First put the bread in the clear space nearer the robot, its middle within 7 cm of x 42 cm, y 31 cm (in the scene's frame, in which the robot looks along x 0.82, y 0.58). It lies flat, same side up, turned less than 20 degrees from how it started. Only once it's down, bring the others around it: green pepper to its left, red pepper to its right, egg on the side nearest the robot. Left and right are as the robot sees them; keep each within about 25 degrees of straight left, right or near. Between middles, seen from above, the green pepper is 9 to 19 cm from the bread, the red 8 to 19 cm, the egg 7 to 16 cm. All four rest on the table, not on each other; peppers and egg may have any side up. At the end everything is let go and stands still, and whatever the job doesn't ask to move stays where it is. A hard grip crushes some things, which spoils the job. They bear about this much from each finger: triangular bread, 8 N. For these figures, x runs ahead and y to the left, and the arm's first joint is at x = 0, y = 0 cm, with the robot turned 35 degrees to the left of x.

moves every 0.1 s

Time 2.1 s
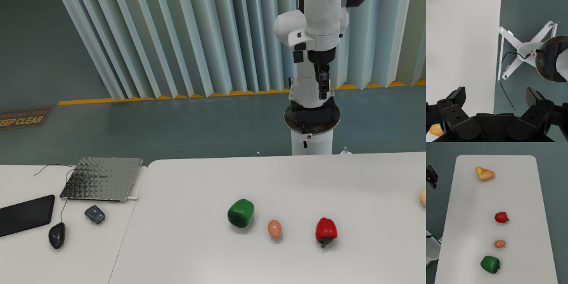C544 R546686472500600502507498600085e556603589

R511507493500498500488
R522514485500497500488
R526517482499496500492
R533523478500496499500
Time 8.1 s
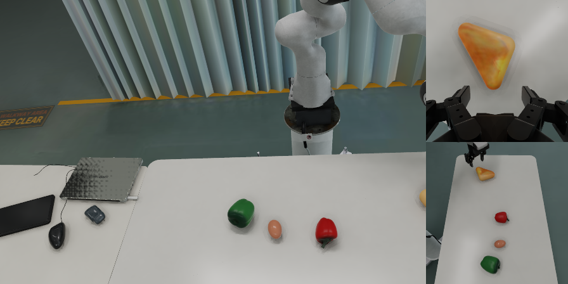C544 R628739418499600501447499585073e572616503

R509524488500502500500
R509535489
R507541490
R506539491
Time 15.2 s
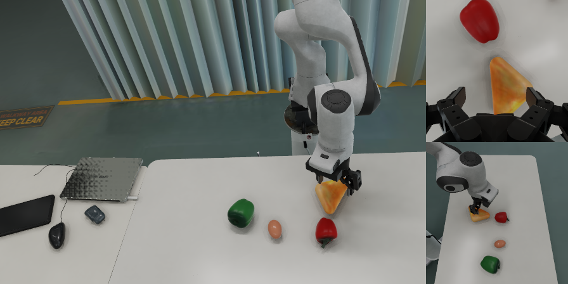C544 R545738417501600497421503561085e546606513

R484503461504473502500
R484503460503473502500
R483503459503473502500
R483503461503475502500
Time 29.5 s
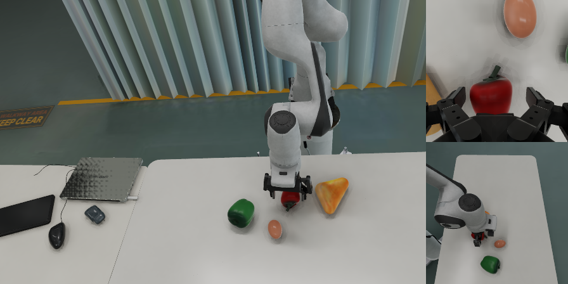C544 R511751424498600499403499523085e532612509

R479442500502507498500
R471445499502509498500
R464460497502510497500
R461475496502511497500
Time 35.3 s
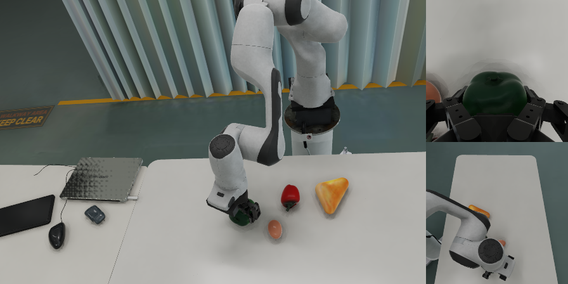C544 R473755414500600501416500554071e518626500

R499489499
R500479499
R501470500
R502459502
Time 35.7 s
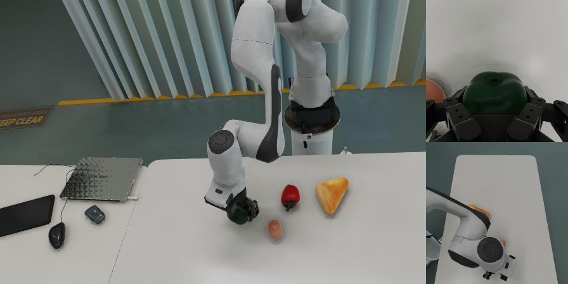C544 R471750412498600499416499554071e519624502

R503451503
R505462504
R506477504
R507492504501500497490
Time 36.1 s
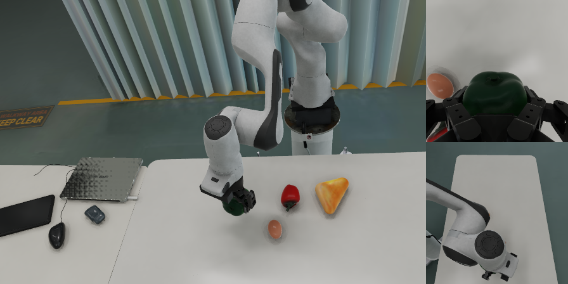C544 R471738413497600499416498554071e521619505

R508501503501500497490
R507504502501500496490
R506502500501500497490
R505501499501500497490
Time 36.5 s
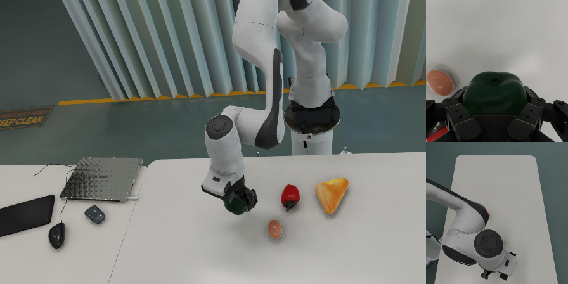C544 R472739414498600500416498554071e522619506

R503500499
R501500498
R499499498
R498499497
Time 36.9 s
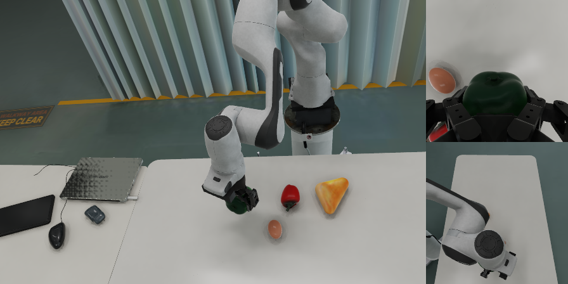C544 R473739414500600501416499554071e521619506

R498499497
R499500497
R499501497
R499502498
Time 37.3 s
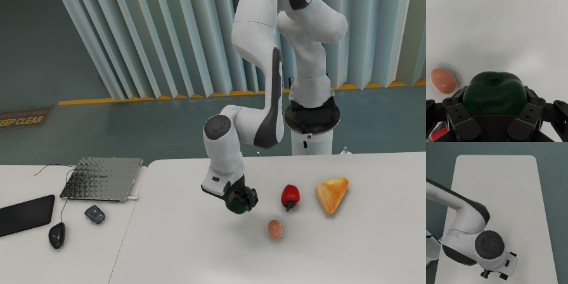C544 R473738414500600501416499555071e521619506

R499503499
R499503499
R499502499
hold
hold
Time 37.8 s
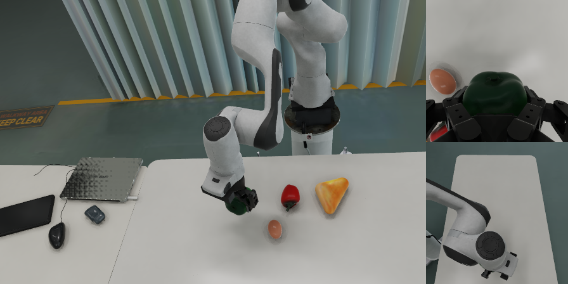C544 R473739413500600501416500554071e521619506

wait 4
R513493502
R527487503
R530485504
R541484507
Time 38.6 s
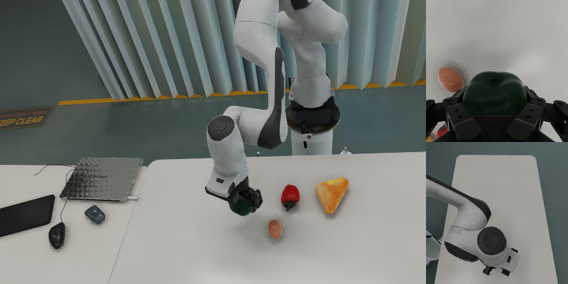C544 R477738411501600500415501552071e522618506

R547485512
R553486515
R556489516500503501490
R556491516500503502490
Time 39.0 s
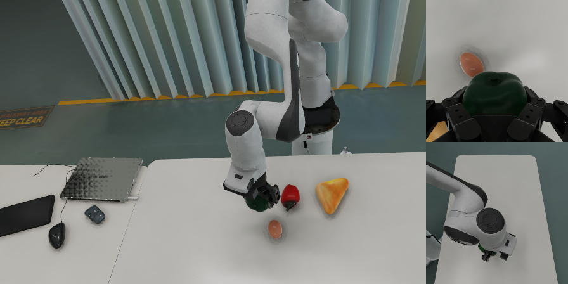C544 R491735412502600501414501551071e527614508

R555493516499503502490
R554494515498504503490
R553495514498504503490
R552496514498504503490
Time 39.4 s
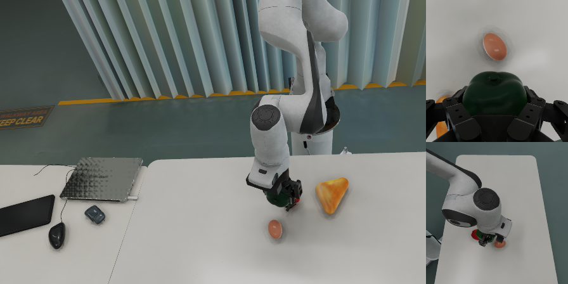C544 R506735414502600502414501552071e533611510

R552496514498503503490
R551496514498503503490
R550495514498503503490
R550495514497503503490
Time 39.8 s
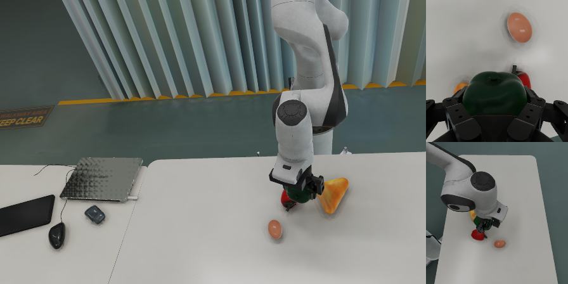C544 R522735415502600503414500552071e538608512

R550495513497503503490
R550496513497503503490
R549496513497503503490
R549496513497503503490
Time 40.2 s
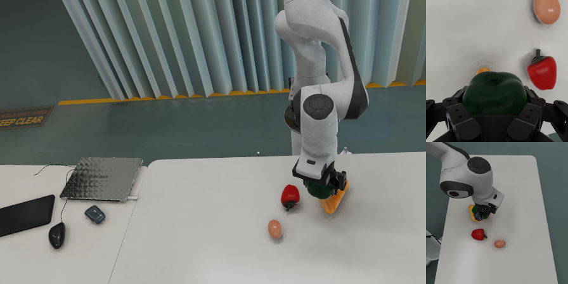C544 R537734416502600503414501551071e543606513

R548496513497503503490
R548496513498503503490
R548496513497503503490
R547497512497503503490
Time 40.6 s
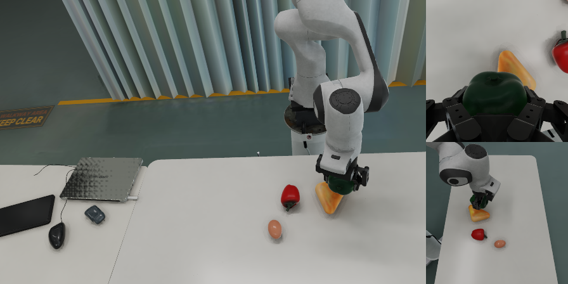C544 R552734418502600503414500552071e547605514

R546498512497503503490
R546499512497503503490
R545499511497503503490
R543507510497503503490
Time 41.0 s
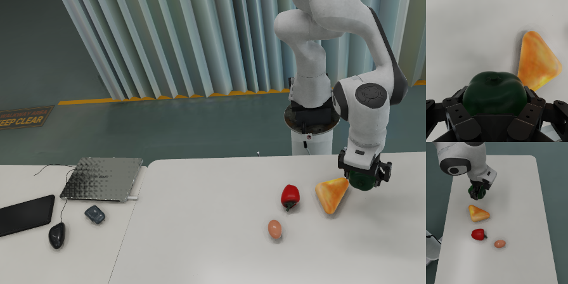C544 R567734419503600503415501552071e551605514

R541514509497502503490
R528515507497502503490
R520527504497502503490
R515536501497502503490
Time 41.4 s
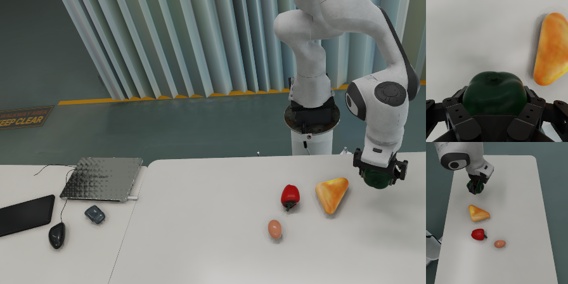C544 R577738421502600503415500552071e553606512

R512538500497502503490
R509540500497502503490
R505536500497502503490
R502530499497502502490
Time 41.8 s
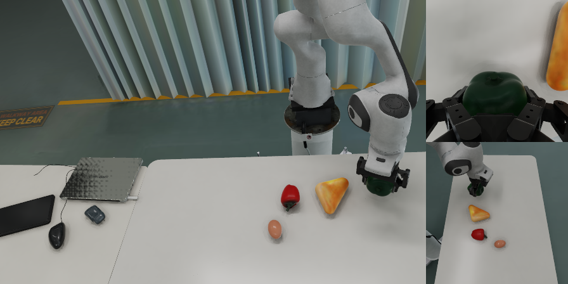C544 R580749422502600503415500553071e553610506

R501520498497502502490
R500516497497502502490
R500513496496501503490
R501512496496501503490
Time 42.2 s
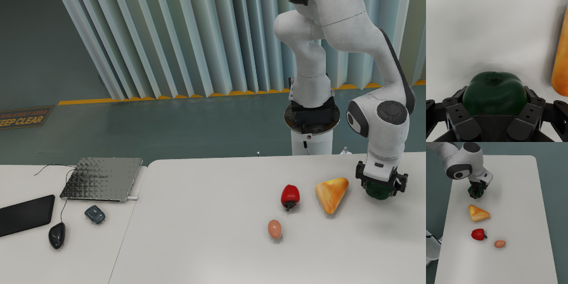C544 R580753422502600503415500553071e553613503

R502513496497501503490
R502513497497501502490
R501507498497501502490
R500501500497501502490
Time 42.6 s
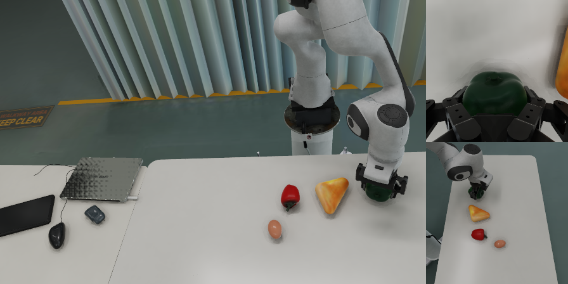C544 R580756422502600503415500553071e553614502

R500499500496501502514
R500498500496501502514
R500498500496501502514
R499498501497501502508
